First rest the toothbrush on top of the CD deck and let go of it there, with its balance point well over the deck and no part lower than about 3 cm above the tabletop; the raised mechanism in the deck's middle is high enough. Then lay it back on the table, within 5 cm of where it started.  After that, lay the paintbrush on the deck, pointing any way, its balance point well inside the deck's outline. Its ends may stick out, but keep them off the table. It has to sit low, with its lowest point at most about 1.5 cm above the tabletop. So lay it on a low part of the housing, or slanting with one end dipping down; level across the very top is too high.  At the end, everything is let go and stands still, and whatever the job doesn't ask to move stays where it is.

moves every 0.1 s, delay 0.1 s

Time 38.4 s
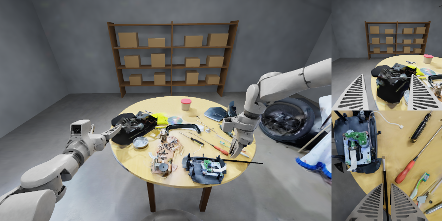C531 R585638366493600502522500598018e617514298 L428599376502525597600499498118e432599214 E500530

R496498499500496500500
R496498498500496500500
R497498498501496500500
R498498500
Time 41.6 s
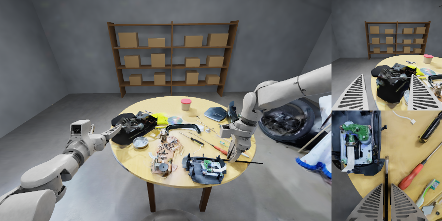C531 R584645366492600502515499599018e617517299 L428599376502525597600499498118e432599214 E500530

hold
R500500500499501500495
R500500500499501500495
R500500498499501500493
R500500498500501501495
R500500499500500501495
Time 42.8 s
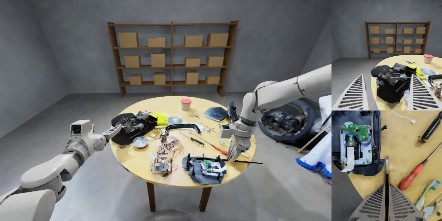C531 R584645365492600502515500599007e617517299 L428599376502525597600499498118e432599214 E500530

R500464507
R500452505501502500500
R491458500501510500500
R483472495501518500500
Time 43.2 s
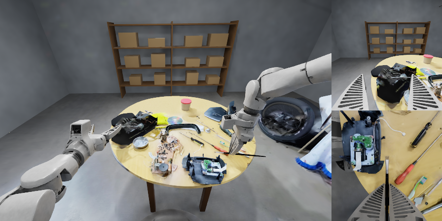C531 R583632366492600501519500598007e617511298 L428599376502525597600499498118e432599214 E500530

R479486494501520499500
R481494492500520499500
R482500490499519499500e496514508
R482504488499519499500e496518509
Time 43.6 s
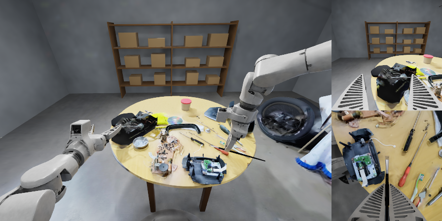C531 R574625364492600505545499589007e616509299 L428599376502525597600499498118e432599214 E500530

R484507484498520499500
R484506485498520499500
R483504488499520499500
R483504489499520498500
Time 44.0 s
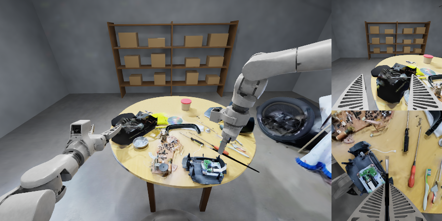C531 R565626359493600506569501572007e614514302 L428599376502525597600499498118e432599214 E500530

R483503491500520498500e492490506
R482502494501519499500e493485504
R479496499502519499500
R478496497501519499500
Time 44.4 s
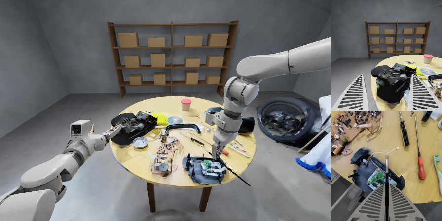C531 R556627353496600505587501549007e611512304 L428599376502525597600499498118e432599214 E500530

R480498496501519499500
R480498495501519499500
R480499493501520499500
R480499493501520499500
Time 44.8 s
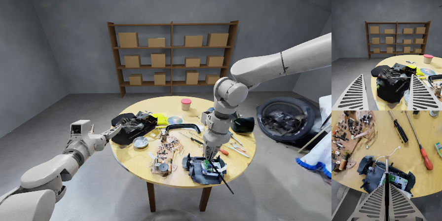C531 R547626351498600506597501523007e609509306 L428599376502525597600499498118e432599214 E500530

R481501493501518499500
R484501494501516499500
R487502495500512500500e491491505
R490504496500508500500e493497504
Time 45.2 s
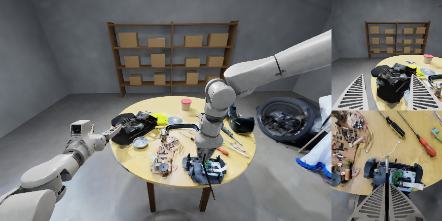C531 R539627348500600507600500498007e607507307 L428599376502525597600499498118e432599214 E500530

R493505499501505499500
R495506497500504500500
R497507495499504500500
R497506496499503500500
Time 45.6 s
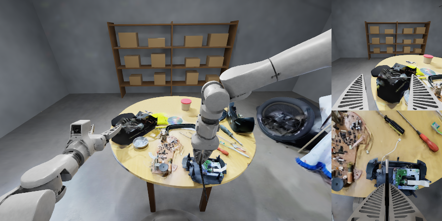C531 R537628348501600508600500490007e605509308 L428599376502525597600499498118e432599214 E500530

R498507496
R500507497
R500506499
R500504500e497496501
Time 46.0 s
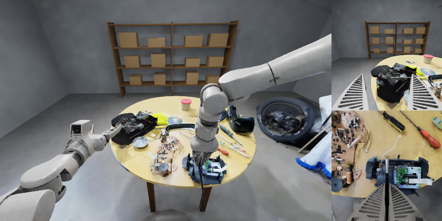C531 R536630346501600506599500488007e606511309 L428599376502525597600499498118e432599214 E500530

R500503501e497495501
R500500502
hold
hold
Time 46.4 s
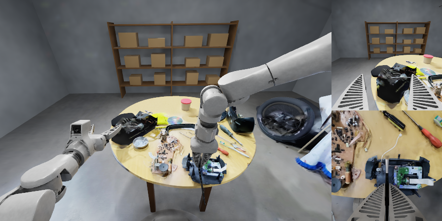C531 R536632346501600506599500488007e605511309 L428599376502525597600499498118e432599214 E500530

hold
R499507502
R499514503
R500517511503500499500
R502516519505500499500
R501510513504500499500
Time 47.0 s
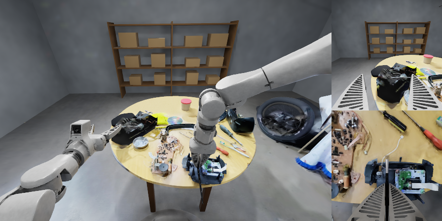C531 R536635350501600509599500488007e604512311 L428599376502525597600499498118e432599214 E500530

R502506512503500499500
R502504515504500499500
R502503516504500500500
R501503511503499500500
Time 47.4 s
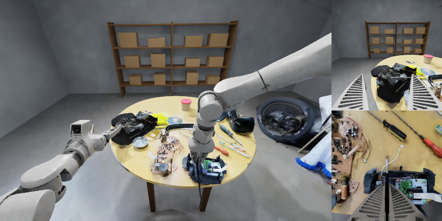C531 R536637356502599514599500487007e602514312 L428599376502525597600499498118e432599214 E500530

R502503509503499499500
R502503508
R501502507502500500500
R501502506
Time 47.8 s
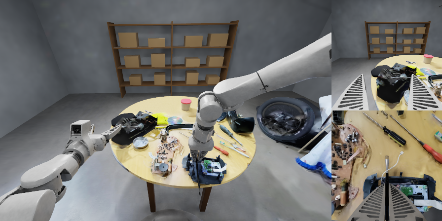C531 R536638359502598518599500487007e602514312 L428599376502525597600499498118e432599214 E500530

R501502504502499500500
R502503504
R501502504501500499500
R501502505501500499500
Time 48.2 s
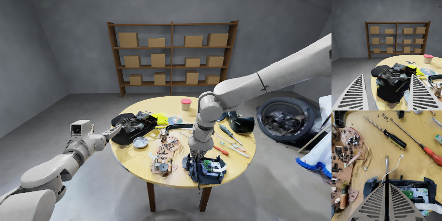C531 R536638361502598520599501488007e602514312 L428599376502525597600499498118e432599214 E500530

R501502503
R501502501
hold
hold
R500501501501499500514
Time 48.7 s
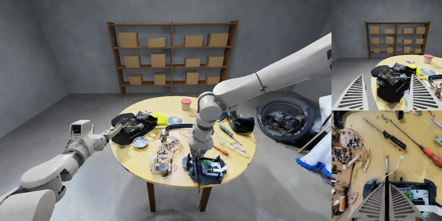C531 R537638362502598520599500487007e602514312 L428599376502525597600499498118e432599214 E500530

R500501501501499500512
R500501499500500500508
hold
hold
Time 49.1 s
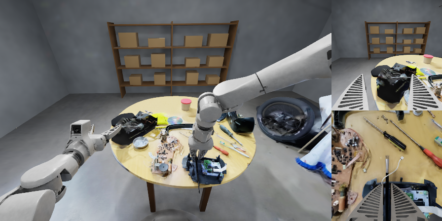C531 R537638362503598521599500488017e602514312 L428599376502525597600499498118e432599214 E500530

hold
R500493498
R500486497
R500470496
R499458493
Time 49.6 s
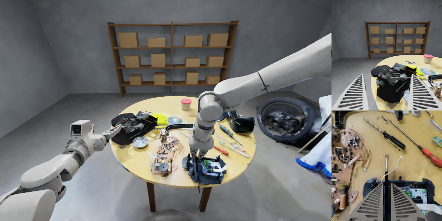C531 R537635361503598520599500488017e603512311 L428599376502525597600499498118e432599214 E500530

R498447492
R498441491
R499449493
R499460495
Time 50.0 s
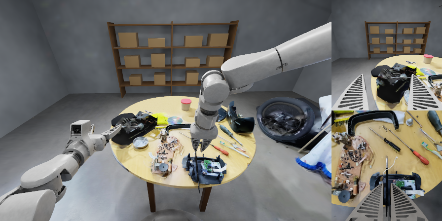C531 R536616358503598521599500488017e606504307 L428599376502525597600499498118e432599214 E500530

R501481495
R501496495
R500501496
R500500497
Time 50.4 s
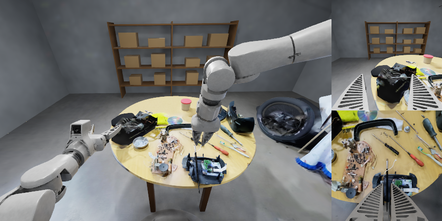C531 R536609357502597522599501488017e609504304 L428599376502525597600499498118e432599214 E500530

R500500497
R500500497
hold
hold
hold
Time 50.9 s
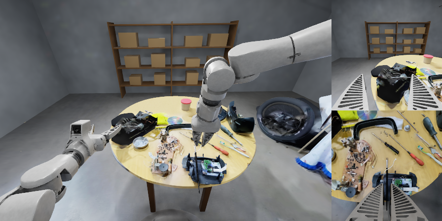C531 R536609357502598521599500488017e609504304 L428599376502525597600499498118e432599214 E500530

hold
hold
hold
hold
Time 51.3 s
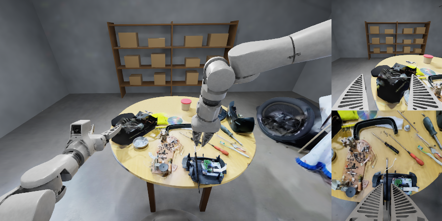C531 R536609356502598521599500488017e609504304 L428599376502525597600499498118e432599214 E500530

hold
hold
hold
hold
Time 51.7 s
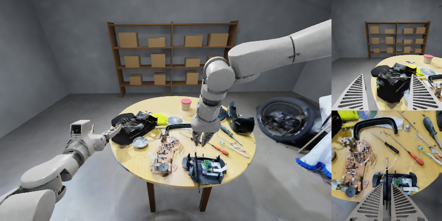C531 R536609356502598521599500488017e609504304 L428599376502525597600499498118e432599214 E500530

hold
hold
hold
hold
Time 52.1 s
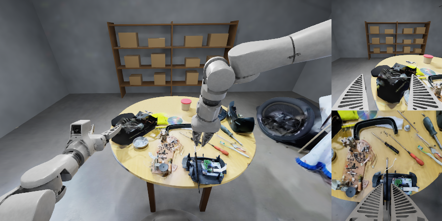C531 R536609356502598521599500488017e609504304 L428599376502525597600499498118e432599214 E500530

done
